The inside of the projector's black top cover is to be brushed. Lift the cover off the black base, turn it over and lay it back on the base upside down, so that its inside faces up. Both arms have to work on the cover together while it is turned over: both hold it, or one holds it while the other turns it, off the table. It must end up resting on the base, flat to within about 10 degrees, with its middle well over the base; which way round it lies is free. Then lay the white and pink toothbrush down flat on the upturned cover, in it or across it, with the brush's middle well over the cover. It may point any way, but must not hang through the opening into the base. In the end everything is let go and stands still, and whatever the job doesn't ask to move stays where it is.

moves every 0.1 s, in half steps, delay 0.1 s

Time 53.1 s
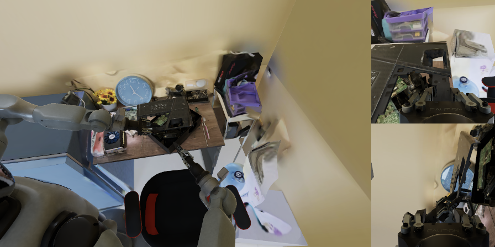C553 R490672344438504578517598509057e512633209 L473692381582553523522507403032e319638363

L455486492502520499490
L457488491502520499490
L445484480505530496490
L458486498503518497490
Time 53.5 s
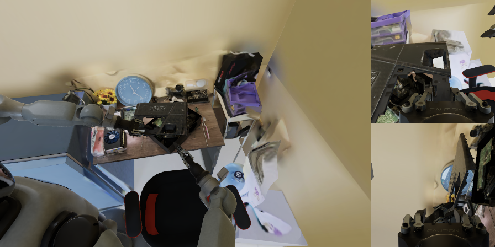C553 R490672344438504578517598509057e512633209 L462690373585552504499509400032e308634360

L458488496502518499490
L445484483504532499490
L458488503504518499490
R496500501 L461486506503518497490
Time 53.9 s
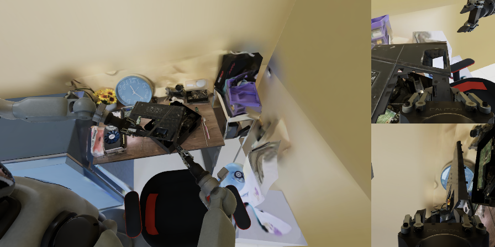C553 R490672344438504578517598509057e512633209 L452689371585552490481512402032e301631357

R490502503500498500500 L445484486503530497490
R477504506500494500500 L433482500506532498490
R468506508500490500500 L438482499505532496490
R478504505498494501500 L465486505503518497490
